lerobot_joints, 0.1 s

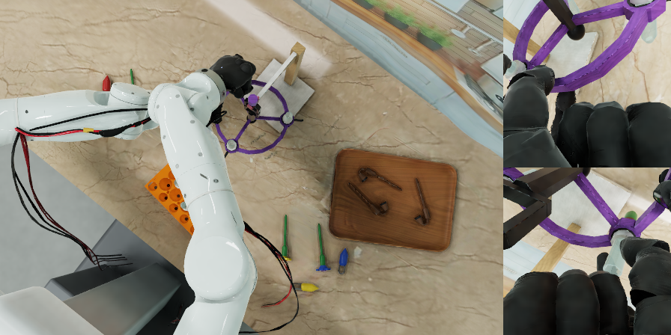R joints -12 -103 -18 -42 -12 44 38, 585 93 137, -1 1 -100, -97 25 1, 14, tips -23 -120 186, -7 -146 194, -24 -119 109, -11 -114 98, 0 -120 88. L joints 45 -46 -19 -90 -115 18 43, 533 101 104, 71 -71 -5, -6 1 -100, 12, tips -33 142 198, -27 154 190, -32 128 106, -16 126 95, -5 130 83. Camera 352 -123 1292, 9 6 -99, 61 -79 0
{"right_j1.pos": -12.0, "right_j2.pos": -103.5, "right_j3.pos": -18.0, "right_j4.pos": -42.1, "right_j5.pos": -11.6, "right_j6.pos": 43.7, "right_j7.pos": 37.5, "right_grip.pos": 14, "right_thumb_x.pos": -22.8, "right_thumb_y.pos": -120.3, "right_thumb_z.pos": 185.5, "right_index_x.pos": -6.8, "right_index_y.pos": -145.6, "right_index_z.pos": 193.7, "right_middle_x.pos": -24.1, "right_middle_y.pos": -119.1, "right_middle_z.pos": 108.5, "right_ring_x.pos": -11.2, "right_ring_y.pos": -113.6, "right_ring_z.pos": 98.4, "right_little_x.pos": 0.0, "right_little_y.pos": -120.3, "right_little_z.pos": 88.3, "left_j1.pos": 45.5, "left_j2.pos": -46.0, "left_j3.pos": -18.8, "left_j4.pos": -90.3, "left_j5.pos": -114.9, "left_j6.pos": 18.2, "left_j7.pos": 42.5, "left_grip.pos": 13, "left_thumb_x.pos": -32.6, "left_thumb_y.pos": 141.5, "left_thumb_z.pos": 197.8, "left_index_x.pos": -27.4, "left_index_y.pos": 153.8, "left_index_z.pos": 189.9, "left_middle_x.pos": -32.1, "left_middle_y.pos": 128.1, "left_middle_z.pos": 105.6, "left_ring_x.pos": -15.8, "left_ring_y.pos": 126.0, "left_ring_z.pos": 95.0, "left_little_x.pos": -5.2, "left_little_y.pos": 130.3, "left_little_z.pos": 83.1}

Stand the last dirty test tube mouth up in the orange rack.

{"right_j1.pos": -11.3, "right_j2.pos": -103.2, "right_j3.pos": -17.9, "right_j4.pos": -42.8, "right_j5.pos": -11.5, "right_j6.pos": 43.8, "right_j7.pos": 38.1, "right_grip.pos": 0, "right_thumb_x.pos": -22.8, "right_thumb_y.pos": -120.3, "right_thumb_z.pos": 185.5, "right_index_x.pos": -6.8, "right_index_y.pos": -145.6, "right_index_z.pos": 193.7, "right_middle_x.pos": -24.1, "right_middle_y.pos": -119.1, "right_middle_z.pos": 108.5, "right_ring_x.pos": -11.2, "right_ring_y.pos": -113.6, "right_ring_z.pos": 98.4, "right_little_x.pos": 0.0, "right_little_y.pos": -120.3, "right_little_z.pos": 88.3, "left_j1.pos": 45.5, "left_j2.pos": -46.1, "left_j3.pos": -18.7, "left_j4.pos": -90.1, "left_j5.pos": -114.9, "left_j6.pos": 18.3, "left_j7.pos": 42.8, "left_grip.pos": 0, "left_thumb_x.pos": -32.7, "left_thumb_y.pos": 141.7, "left_thumb_z.pos": 197.7, "left_index_x.pos": -27.5, "left_index_y.pos": 153.8, "left_index_z.pos": 189.9, "left_middle_x.pos": -32.1, "left_middle_y.pos": 128.1, "left_middle_z.pos": 105.6, "left_ring_x.pos": -15.8, "left_ring_y.pos": 126.1, "left_ring_z.pos": 95.0, "left_little_x.pos": -5.3, "left_little_y.pos": 130.3, "left_little_z.pos": 83.1}
